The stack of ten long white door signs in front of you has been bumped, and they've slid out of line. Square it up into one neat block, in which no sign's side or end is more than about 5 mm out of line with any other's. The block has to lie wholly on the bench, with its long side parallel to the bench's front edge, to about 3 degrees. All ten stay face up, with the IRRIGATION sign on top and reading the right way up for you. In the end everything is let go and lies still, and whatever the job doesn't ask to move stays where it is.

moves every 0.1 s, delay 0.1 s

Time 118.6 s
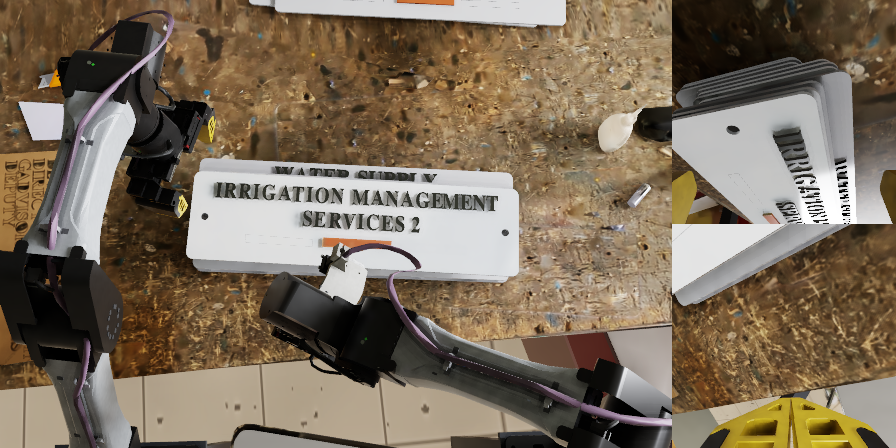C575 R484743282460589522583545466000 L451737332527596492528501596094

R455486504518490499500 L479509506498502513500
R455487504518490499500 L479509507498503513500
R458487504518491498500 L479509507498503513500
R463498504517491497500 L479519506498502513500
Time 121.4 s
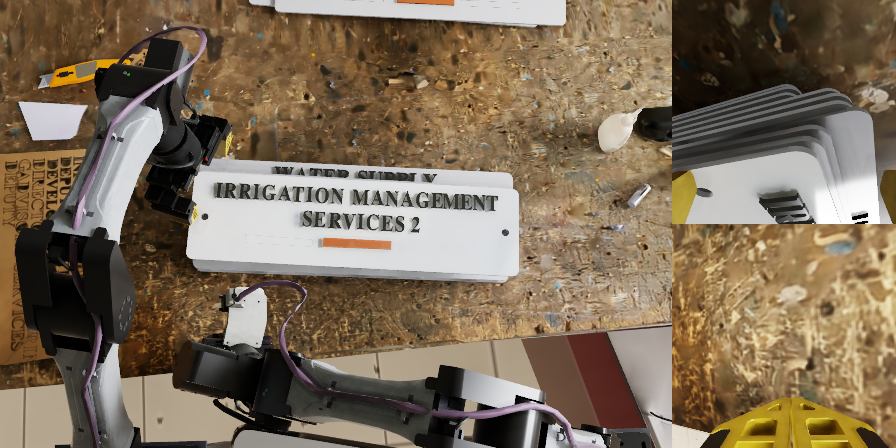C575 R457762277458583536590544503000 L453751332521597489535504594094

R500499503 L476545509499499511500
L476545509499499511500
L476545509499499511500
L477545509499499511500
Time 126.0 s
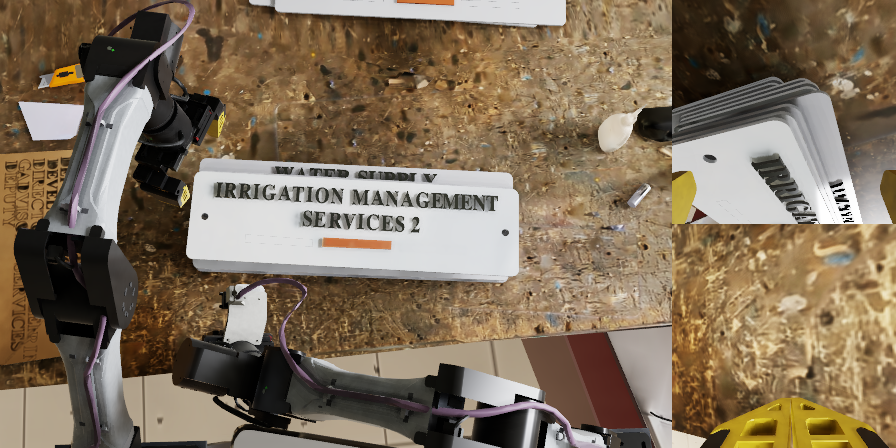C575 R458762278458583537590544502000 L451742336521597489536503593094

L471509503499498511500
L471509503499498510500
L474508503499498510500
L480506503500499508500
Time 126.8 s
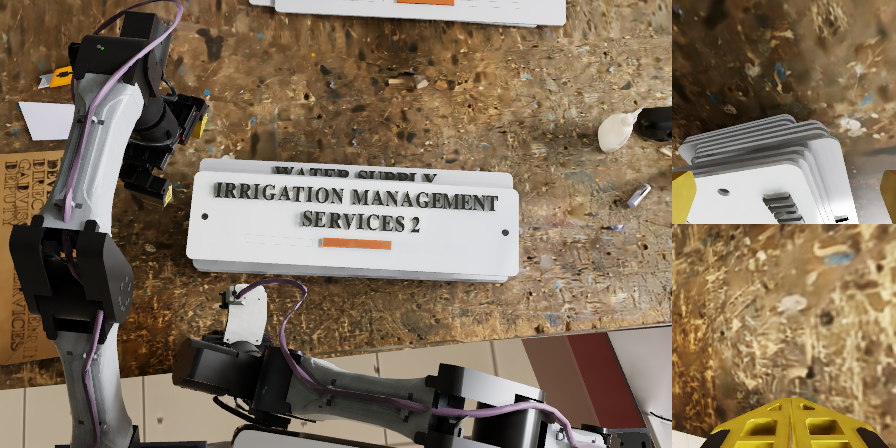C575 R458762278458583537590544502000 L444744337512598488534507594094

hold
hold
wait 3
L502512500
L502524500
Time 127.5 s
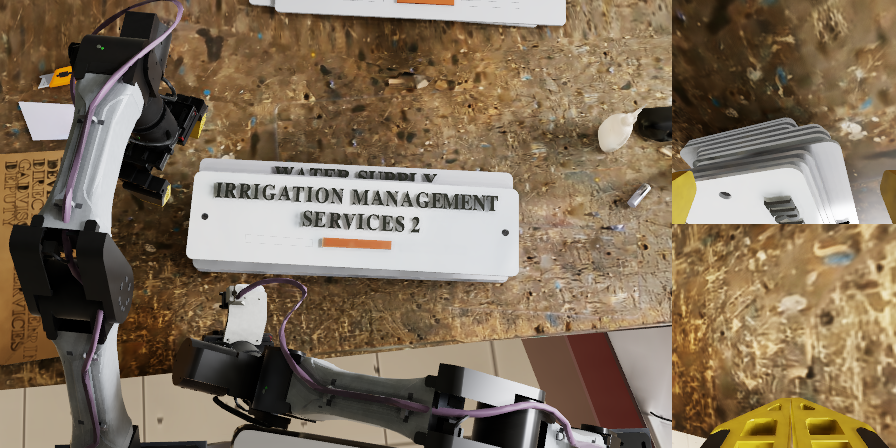C575 R458762278458583537590544502000 L444745337511599488534508594094

L502530500
L503526504
L504520507504500499500
L504516507504500499500
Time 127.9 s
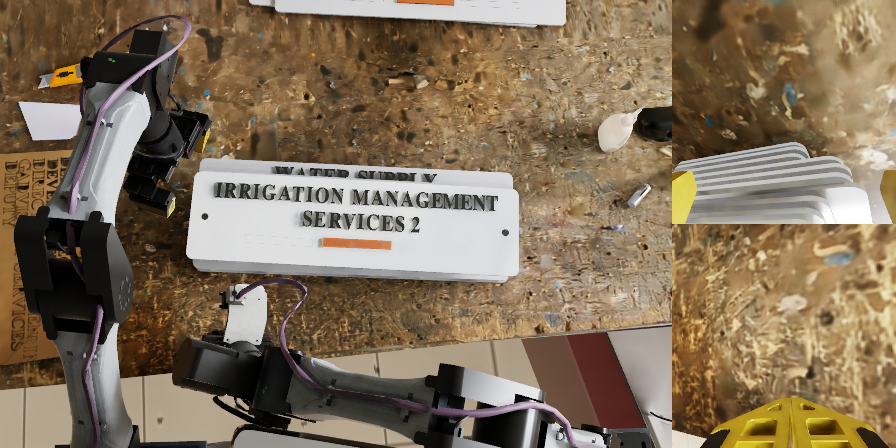C575 R457762278458583537590544502000 L443754335511598485534510593094

L503511506503500499500
L504510504
L505510503
L505512501
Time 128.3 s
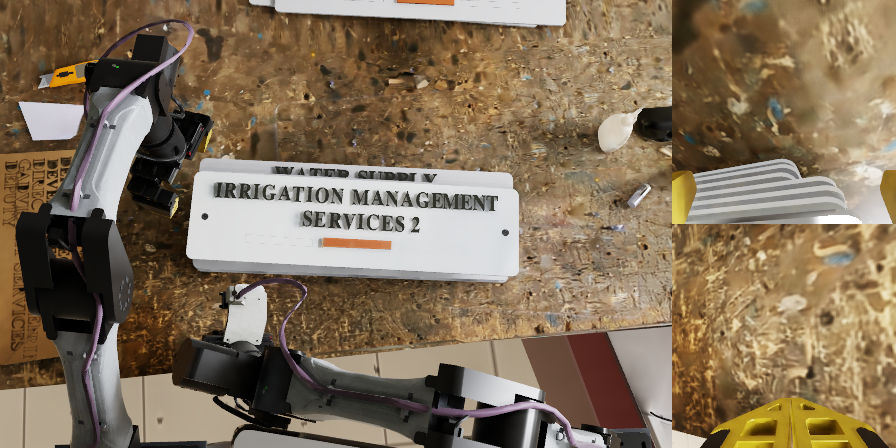C575 R457762278458583537590544502000 L444758337511599488534508594094

L505512500
L505512500
L505513499
L505510500
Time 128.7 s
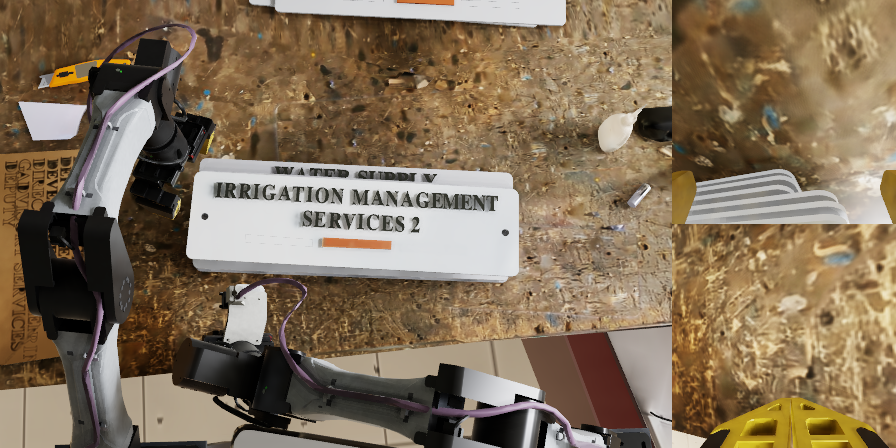C575 R457762278458583537590544502000 L444760337511599488534507594094

L505509499
L504507499
L504506499
L504506498
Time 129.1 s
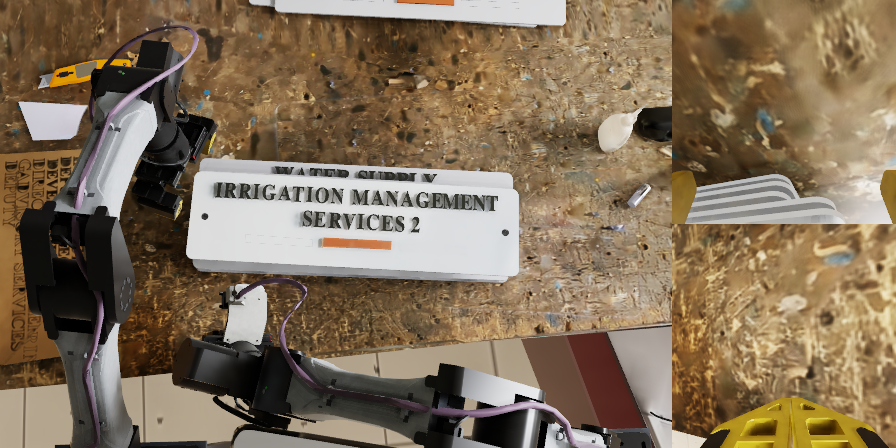C575 R457762278458583537590544502000 L444761337511599489535506594094

L504505498
L503505498
L502503499
L501502499
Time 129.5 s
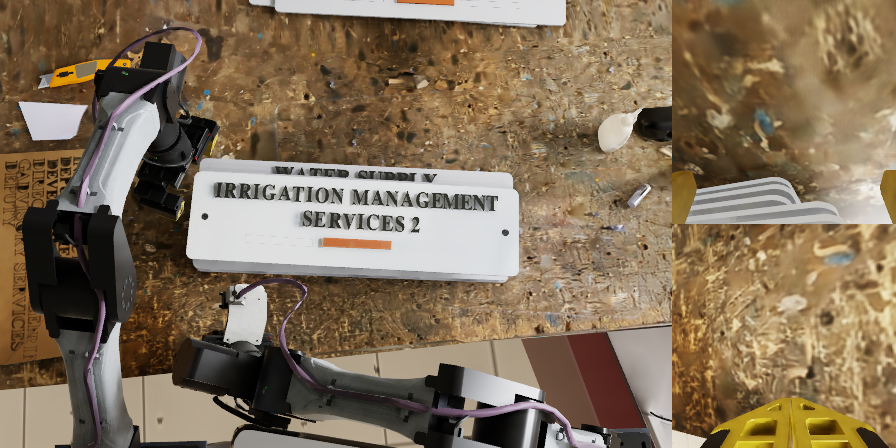C575 R457762278458583537590544502000 L445762337511599488535507593094

hold
hold
hold
hold
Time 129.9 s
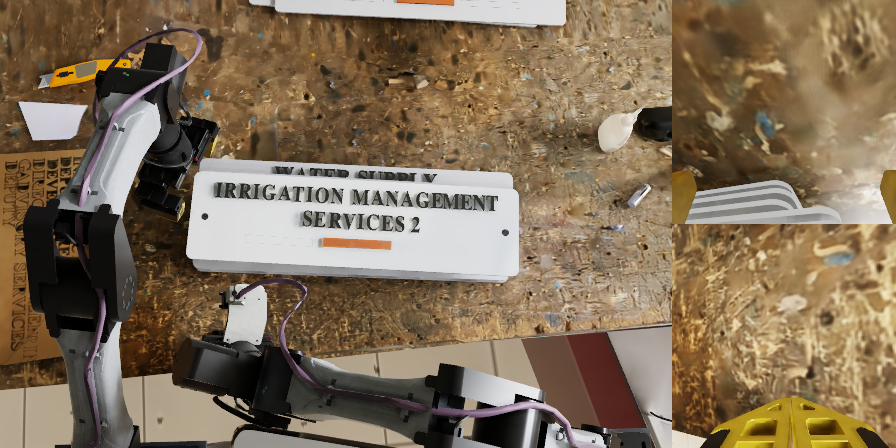C575 R457762278458583537590544502000 L445763337511599488535508594094

L502508494499499501500
L504518488497499501500
L504515481494499502500
L500500500500500500500
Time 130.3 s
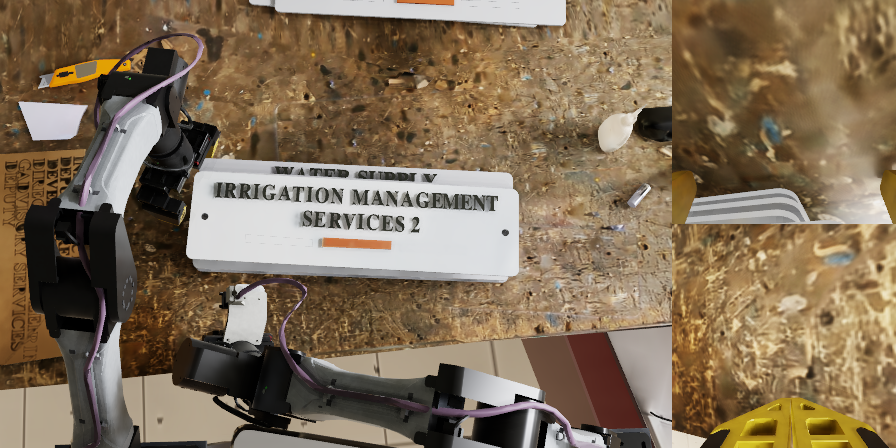C575 R457762278458583537590544502000 L445764336511599487534508594094

L500500500
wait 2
L501503491496501501500
L502507483494502502500
L502508477492502502500
L501509471489502502500
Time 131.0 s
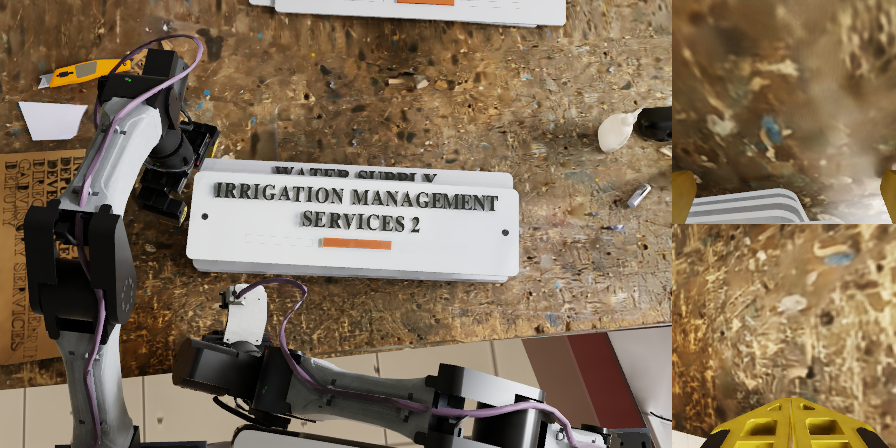C575 R457762278458583537590544502000 L445764336511599488533508594094

L501509465487502502500
L500510461485502503500
L499510457484502503500
L498509455484502503500
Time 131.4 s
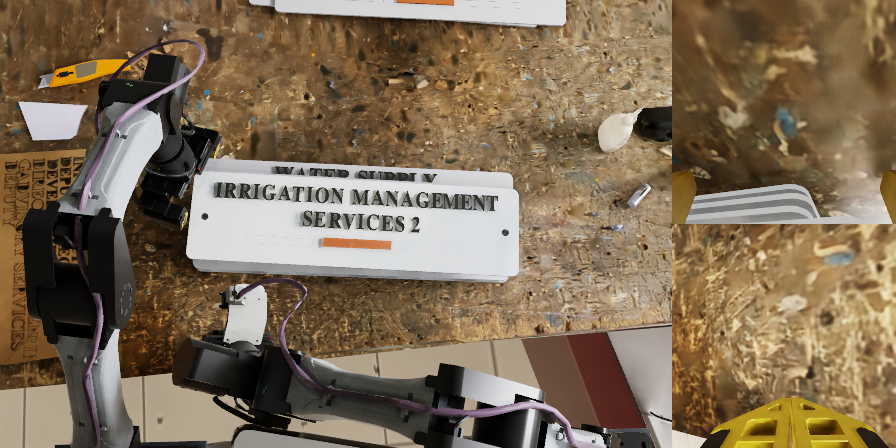C575 R457762278458583537590544502000 L446764333512599487533508594094

L497509453484502503500
L497509449483502503500
L497508447482503503500
L497508444480503503500
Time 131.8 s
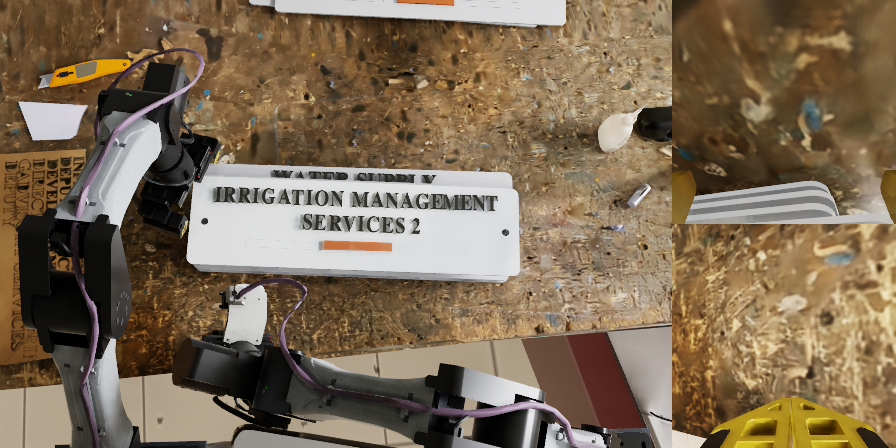C575 R457762278458583537590544502000 L446764331512599488533507594094

L497507442479503504500
L497507440479503504500
L497507441478503504500
L496506442477504504500
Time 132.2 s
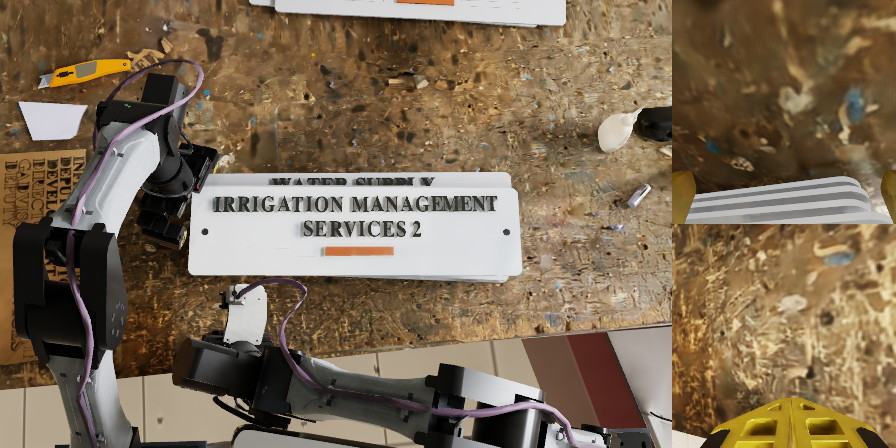C575 R457762278458583537590544502000 L446764326512598487533508594094

L496506444477504504500
L496506442476504504500
L496506441476503504500
L496505441476503504500
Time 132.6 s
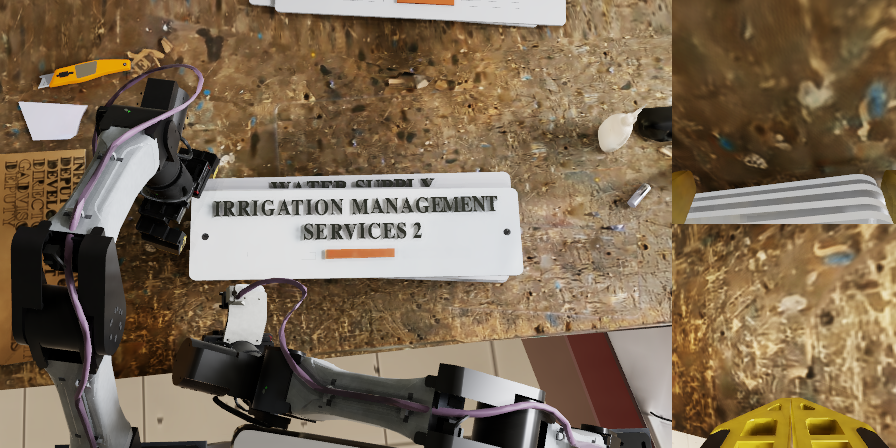C575 R457762278458583537590544502000 L446764325512598487533508594094

L496505440476503504500
L496505440476502504500
L496504439476502504500
L496504439476502503500
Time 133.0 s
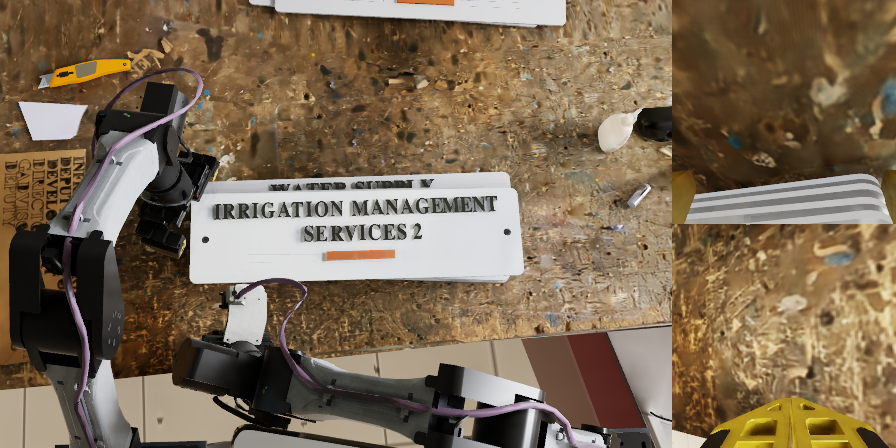C575 R457762278458583537590544502000 L446764323512599488532508594095

L496504439476502503500
L496504440476501504500
L496504440476501504500
L496504439476501504500
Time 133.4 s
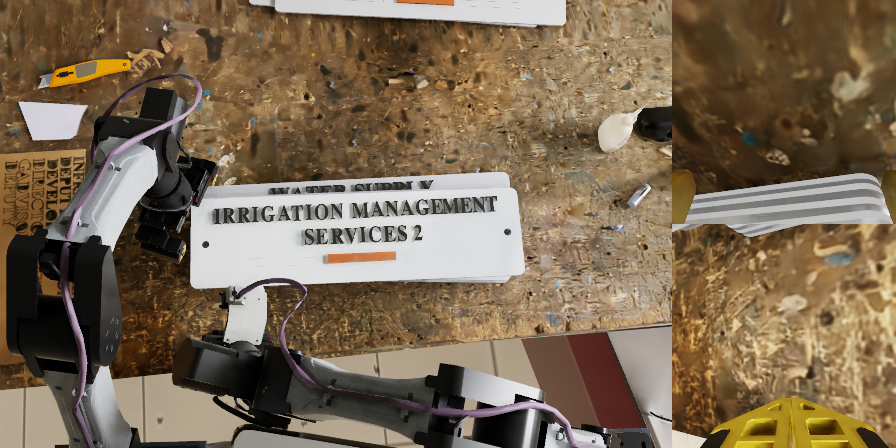C575 R457762278458583537590544502000 L446764322512599488531508595095

L496504439476501504500
L496503439476501504500
L496503439476501503500
L496503438476501503500
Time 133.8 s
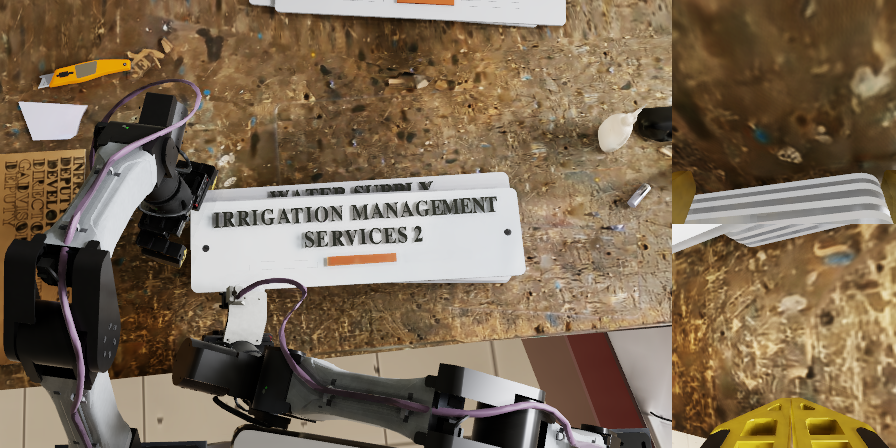C575 R457762278458583537590544502000 L446764320512599488530508595095

L496503438476501504500
L496503439476501504500
L496503439476501504500
L496504439475501504500
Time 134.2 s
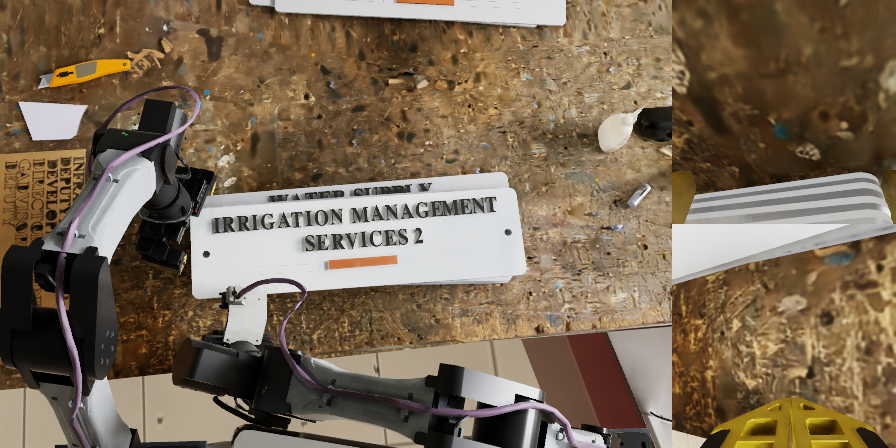C575 R457762278458583537590544502000 L446764318513598488529508595095

L496503439476501504500
L496503439476501503500
L496503438476501503500
L496502439476501503500
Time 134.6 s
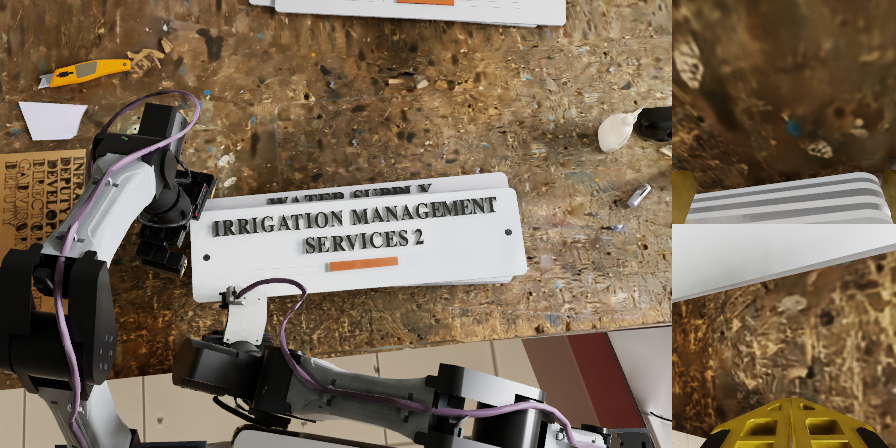C575 R457762278458583537590544502000 L446764316513598488528508596095

L496503439476501504500
L496503439476500504500
L496503439476500504500
L496502439476501503500
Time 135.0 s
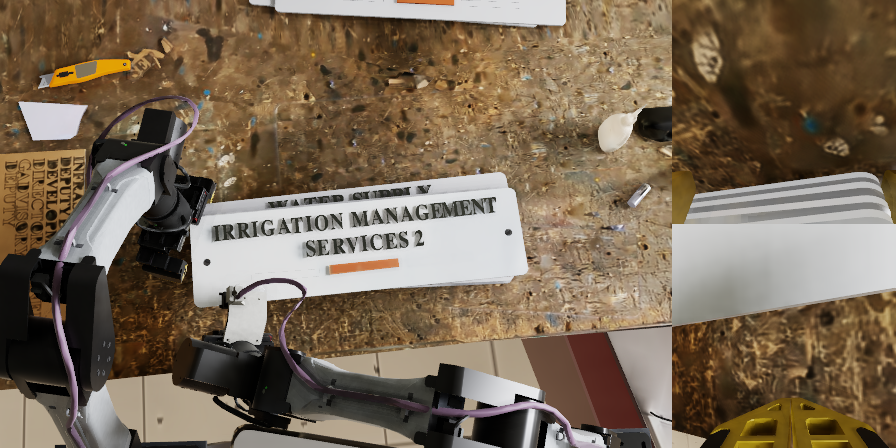C575 R457762278458583537590544502000 L446764314513598488526508596095

L496502439476501503500
L496502439476501503500
L496502439477500504500
L496502439477500504500
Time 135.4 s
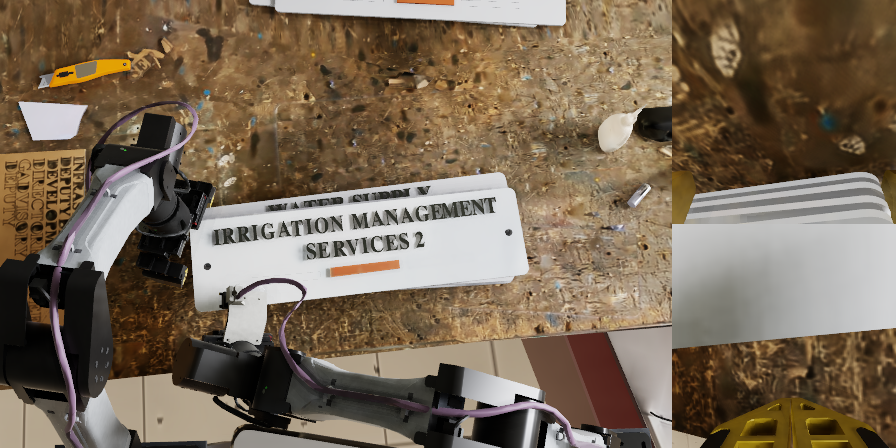C575 R457762278458583537590544502000 L446764313513598488525508597095

L496502439477500504500
L496502440477501504500
L496503441476501503500
L495503443476502503500
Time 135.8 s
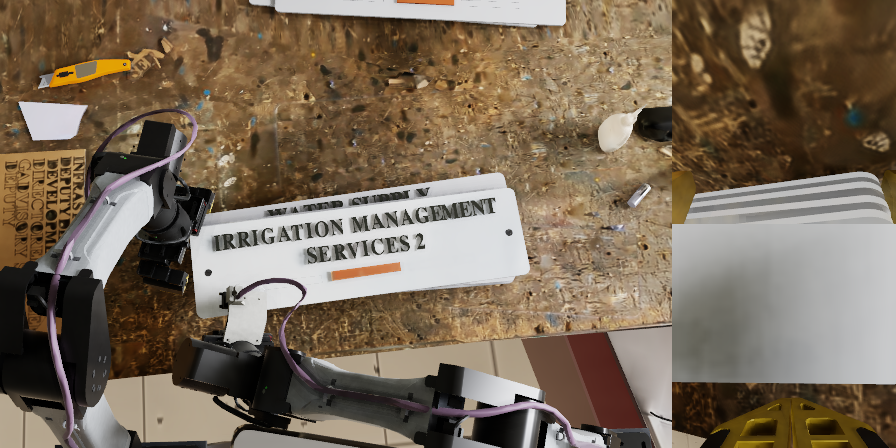C575 R457762278458583537590544502000 L446764310513598488523508597095

L496503453480501503500
L496503463484501503500
L496504470487501503500
L496503475490500503500
L496503480492500503500
L497503480492500502500
L497503484493500502500
L497502487495500502500
L497502490496500502500
L497502493497500502500
L497502496498499502500
L497501499500499502500
L498501498
L497501498
L497501498
L497501498
L497501498
L497501498
L497501498
L497501498
R504509498499500497500 L498503496499500502500
R508518497498499495500 L498505495498500502500
R512527496497499492500 L497507493497499503500
R516536495496499490500 L496510490496499504500
R516537504497500490500 L496510490496500504500
R514532513498501491500 L495509490496500504500
